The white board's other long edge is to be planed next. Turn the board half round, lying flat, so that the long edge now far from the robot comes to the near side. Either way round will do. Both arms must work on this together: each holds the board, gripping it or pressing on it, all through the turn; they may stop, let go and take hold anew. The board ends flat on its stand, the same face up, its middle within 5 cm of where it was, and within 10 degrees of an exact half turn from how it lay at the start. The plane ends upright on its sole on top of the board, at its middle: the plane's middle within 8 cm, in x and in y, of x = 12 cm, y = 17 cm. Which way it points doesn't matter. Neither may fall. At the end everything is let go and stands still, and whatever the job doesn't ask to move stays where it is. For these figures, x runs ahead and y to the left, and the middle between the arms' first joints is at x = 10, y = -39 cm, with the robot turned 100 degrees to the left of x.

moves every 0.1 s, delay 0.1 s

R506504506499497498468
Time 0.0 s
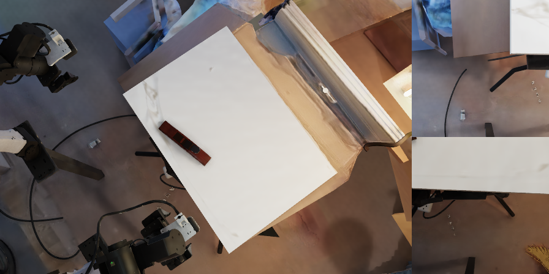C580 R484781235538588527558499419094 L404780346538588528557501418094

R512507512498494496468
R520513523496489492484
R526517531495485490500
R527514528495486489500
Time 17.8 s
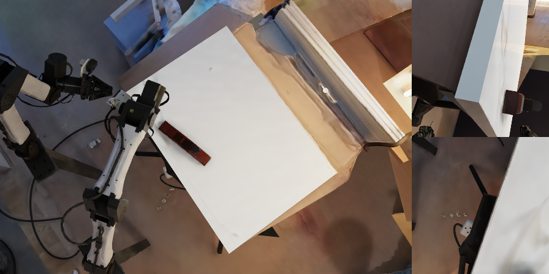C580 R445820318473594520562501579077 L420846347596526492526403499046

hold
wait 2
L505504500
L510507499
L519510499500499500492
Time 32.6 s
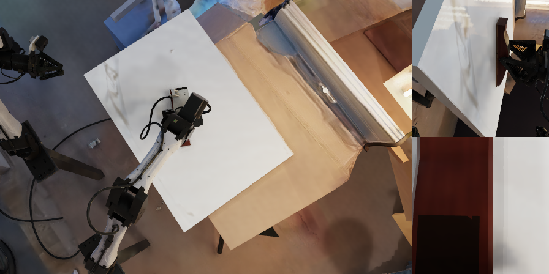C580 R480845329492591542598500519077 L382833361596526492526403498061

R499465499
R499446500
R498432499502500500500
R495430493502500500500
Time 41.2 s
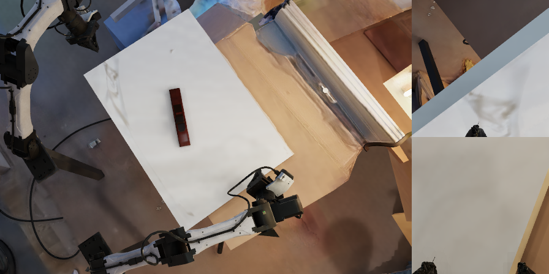C580 R546843277501573569575545451042 L408839381538585463592460503000

R508516505503501494500 L501545499
R509512506503501493500 L501545500
R509507506503500493500 L502540500
R509508506502500494500 L503535500
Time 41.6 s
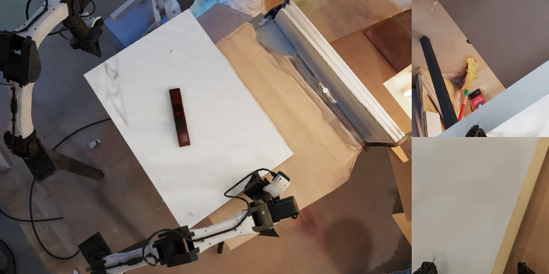C580 R546849277502572569575545451042 L408848379537584460592461504000

R506511506501500495493 L505527497
R503513507501500497493 L507521495
R499516508501500499488 L507518490500500501500
R496519509500500499491 L507514488499500501500
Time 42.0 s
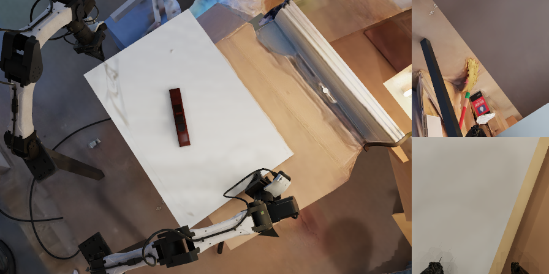C580 R547849279504570572576544453032 L410854377536584460592462503000

R488518513499498502495 L506507479494501500500
R481517517499496506500 L507499472490501500500
R473514521500494509500 L508494463485501500500
R465512526500493511500 L509490453481501500500
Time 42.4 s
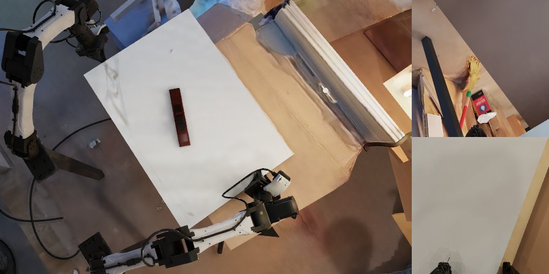C580 R547848279505569573576545453028 L411855376535584460593463503000

R462510529501492512506 L509487449479502500500
R458509531501491513506 L510485444477502500500
R459510532501491513500 L508485440476502501500
R461510532502491513500 L506484436475503502500
R462510533502492513500 L504484433475503503500
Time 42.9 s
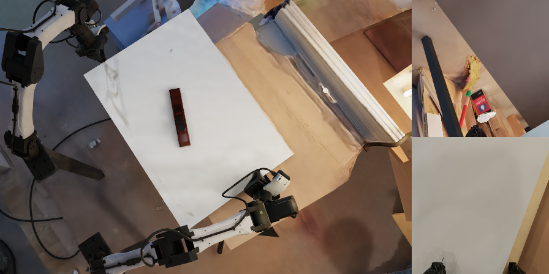C580 R546848279505569572576545453034 L410856376535584459593463504000

R462511534502492513500 L504483434476504503500
R463511535503491513500 L505481435477504502500
R463512536504491513500 L506480437478503502500
R464512536504491512500 L506478438478503501500
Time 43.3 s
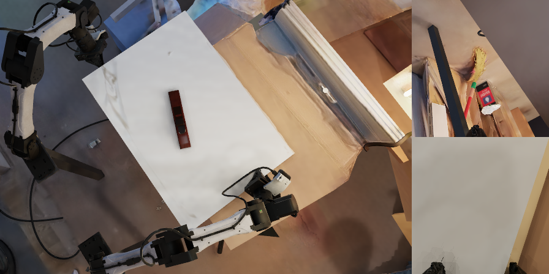C580 R547848279506570571576543451034 L409857371531584455594467504000

R463512537505490513500 L506478440479503501500
R464513538506490513500 L507477441480503500500
R464513539506490513500 L507477441480503500500
R464514540506490513500 L507477442480502499500
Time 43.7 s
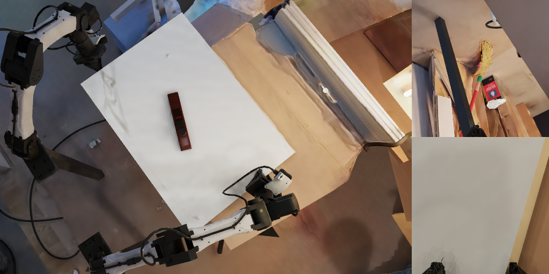C580 R549848280508571570576541450034 L407858367527584452596471503000

R464515540506491513500 L508477444481502499500
R464515540506491513500 L508477444482502498500
R464516540506490513500 L509477446483503498500
R464517541506490513500 L509477446483503497500
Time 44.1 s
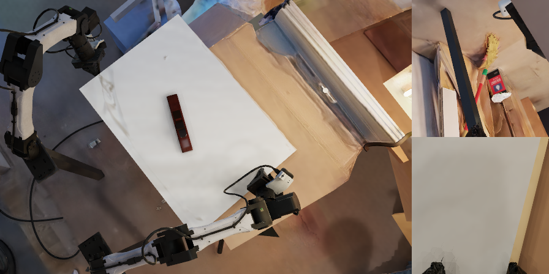C580 R550847280509571570576541449034 L405858363525583450596473502000

R464518542506490513500 L510478447484503497500
R464519542506491513500 L509479447485502496500
R464520543506491513500 L509479447486503496500
R465521543506490512500 L510479447486503495500
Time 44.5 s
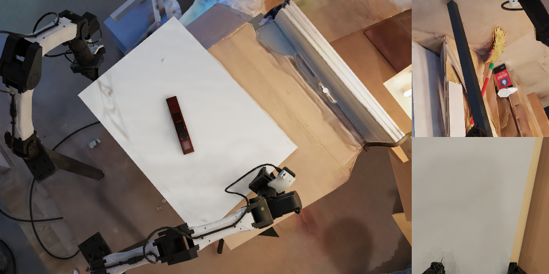C580 R552847282511570570576540449034 L404858358521583448597475500000

R466522544506490512500 L511480448487503494500
R466522545506490512500 L512480447487503493500
R466523545505491511500 L512481447488503492500
R466524545505491511505 L512481447488504491500
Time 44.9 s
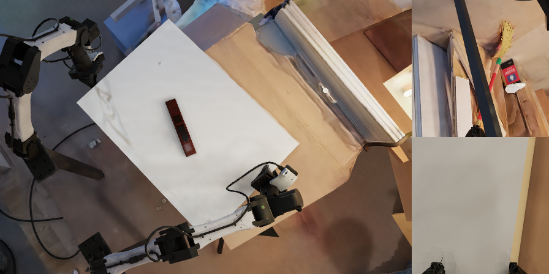C580 R554846284514569571577538448034 L402858351518583447597477496000

R466525546505491511505 L513481447489504490500
R467526547505491511500 L514481446489504489500
R468527548505492510500 L515482446490505487500
R467528548505492510500 L516481445491505486500
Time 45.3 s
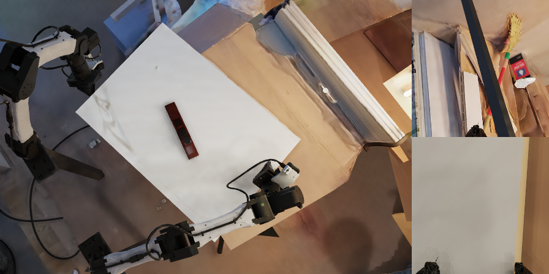C580 R556846286517568571577536447039 L401858344516583446597476491000

R466529548505492511500 L516481445491506484500
R462530546505491513500 L515480449490504485500
R458530544505490515500 L515480454489503486500
R455530542504489516500 L517481463489501487500
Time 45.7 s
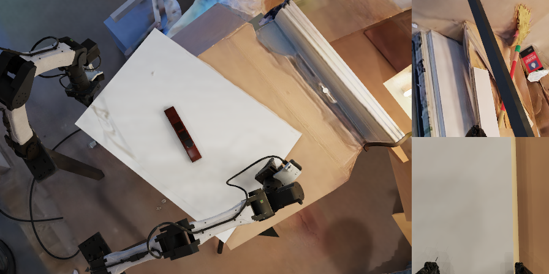C580 R559845288522566572577534446040 L400857335513583446595473482000

R454530540504489516500 L518481469489499488500
R467526533503491511500 L513486481493499491500
R479521526503494506500 L507491489497500493500
R480521526503494506500 L507491490497500493500
R491517519502496503509 L502492497500500495500
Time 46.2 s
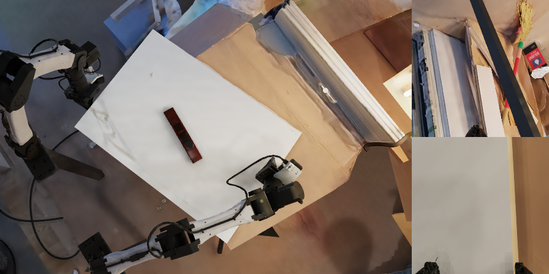C580 R559845289522566572576534445040 L400857333513583445594473480000

R503512512501498499509 L496494504503501497500
R507511509501499498505 L495494506504501498500
R510510503502499497500 L492483507504501498500
R509512499501499498500 L490474509504501498500
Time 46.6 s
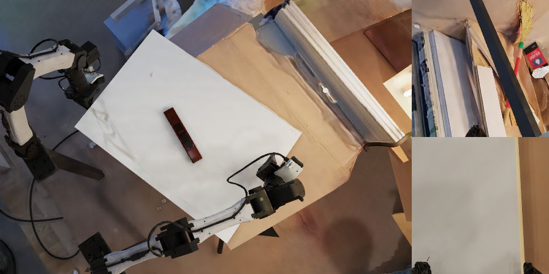C580 R560842291523564573578533447048 L400857333513583446594472479000

R509514497502499498500 L488468509503501499500
R509514498502499497500 L487470506
R509504496503499497500 L485467502
R511491495506500496500 L484462499
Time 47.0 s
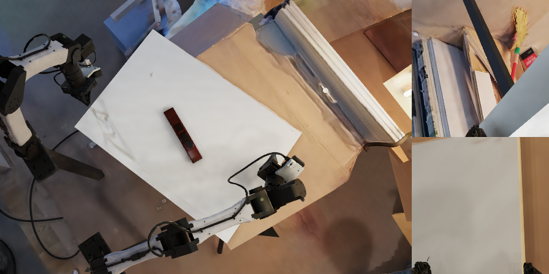C580 R561841291523562575579533448048 L399849336515584448593470479000

R510492496505500496500 L486468499
R510494498504500496500 L488478498
R508495501503500496500 L488489495
R507495502503500496500 L488494496
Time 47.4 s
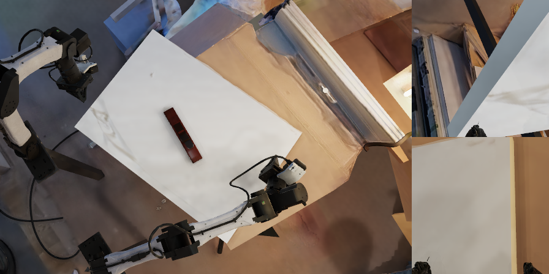C580 R562840290523561576579535449048 L398842337515584448593470479000

R508496502503500496500 L490495498
R508496502502500496500 L490496499
R507497501502500496500 L492496499
R507498501501500496500 L495497498
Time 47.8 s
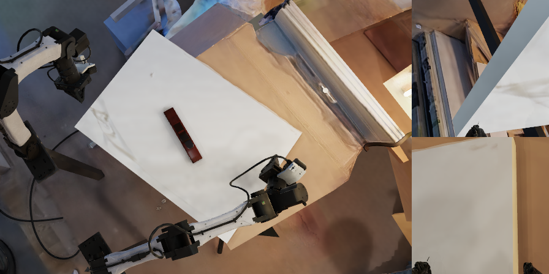C580 R562839290523560577579535450048 L397841337514584448593471478000

R505500500 L497499498
R503502499 L498501498
R502503499 L499502498
R501504500 L499502498
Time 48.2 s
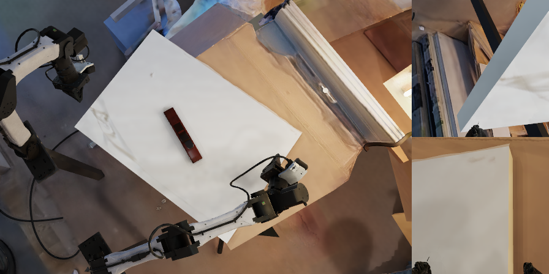C580 R563838290525558578580533450048 L396840337514585449593471477000

R500504500 L499502498
R500505500 L500501498
R499507500 L500501499
R499507500
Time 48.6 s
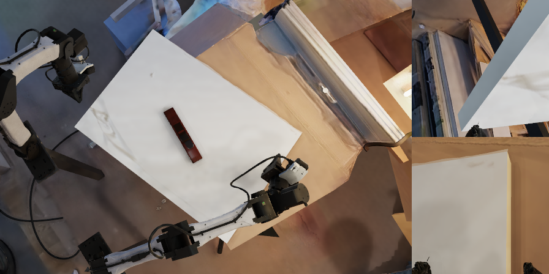C580 R564836290526557578580532450048 L396840336513584448593471477000

R499509500
R498508500
R499507499
R499503499
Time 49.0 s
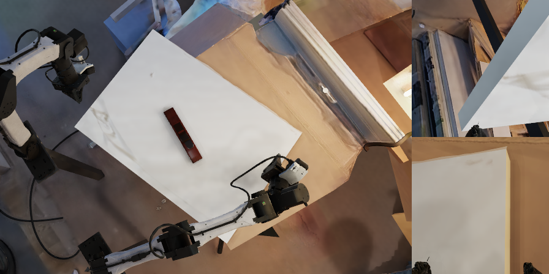C580 R564838290525557578580532450048 L395841336513584448593472477000

R499502500
R499502500
R499502500
hold
hold
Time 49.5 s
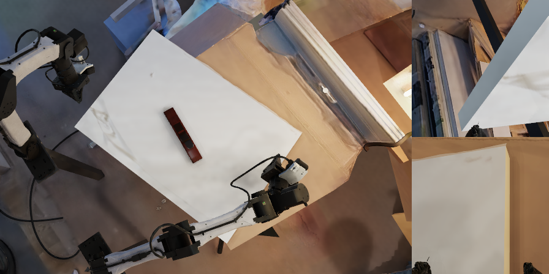C580 R564838290525558578580533450048 L395841336513584448593472477000

hold
R497493493500503504493 L506497508502497501500
R496487487500505507493 L510494515503495501500
R492479477500508513495 L518488527506492502500
R490469469500511516500 L525484536508490503500
R490463470501511515500 L523487531506490504500
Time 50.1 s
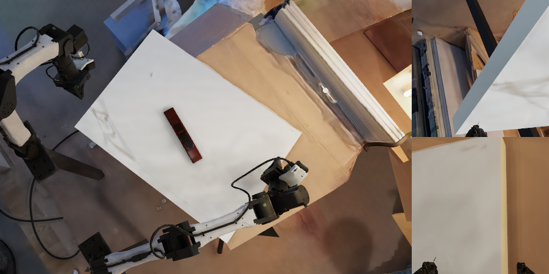C580 R563840288523560576576538447041 L398838341516587453594472480000

R487455470501512514500 L522494528504489506500
R484454472502512514500 L523498527503488507500
R483460477501510513500 L523499526503490506500
R481468476501511515500 L526499529504489505500
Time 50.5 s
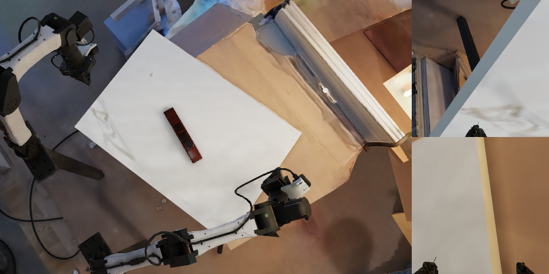C580 R561834278522564573562549438041 L406834353520591463596475491000

R479477474500512517500 L528501531505487504500
R479480476500511516500 L526502528505488504500
R479478474500511516500 L528504530505488503500
R478476473500512516500 L532505535507487502500
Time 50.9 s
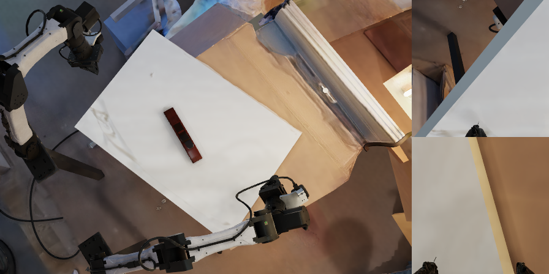C580 R557834271518568571547557433041 L412832360521593469597478501000

R478477476500511514500 L531506533507488501500
R475477475500512515500 L534507535508487501500
R473477475500512516500 L537506538509486499500
R475478478500511514500 L536507537509487499500
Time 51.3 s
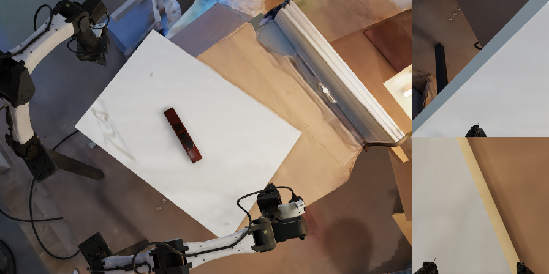C580 R553833265515571569533562429041 L418831367523594474597479511000

R473478477499512515500 L538507538509486498500
R470480475499513517500 L541506539509485497500
R472480478499511515500 L538506535509487497500
R469480476499512516500 L540506536509486496500
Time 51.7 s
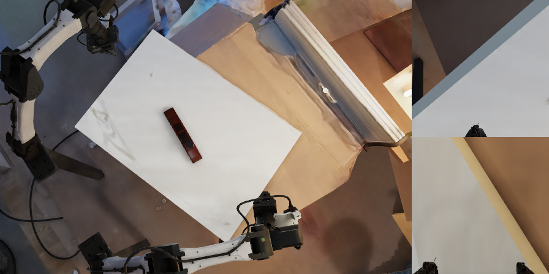C580 R548832258511574567516565426041 L427831376527595483595477523000

R466481475499513517500 L542505537509485495500
R468482479499511515500 L538505534509487495500
R466481478498512516500 L541505534509486494500
R463481477498513518500 L544504535509484493500
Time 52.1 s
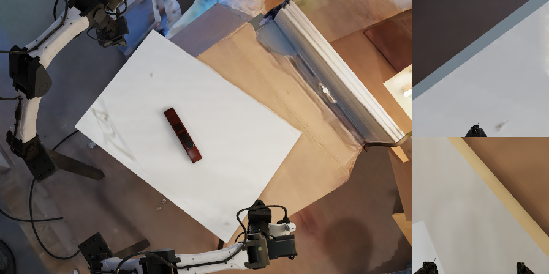C580 R542831252508575565500566424041 L434831383531595491590473534000

R466483481498511516500 L539504532508487494500
R462483479498513517500 L542504532509486493500
R458485477498514519500 L544504533508484492500
R450488475497516523500 L550504537509482489500
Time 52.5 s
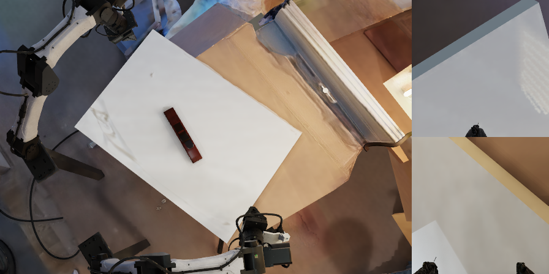C580 R534830246502577564480563425041 L443830390536593500583468546000

R450488474497517523500 L553505537509481488500
R449495476497516523500 L551510534508481487500
R451500479497515522500 L549511533508482487500
R457501484498513519500 L543510529507485488500
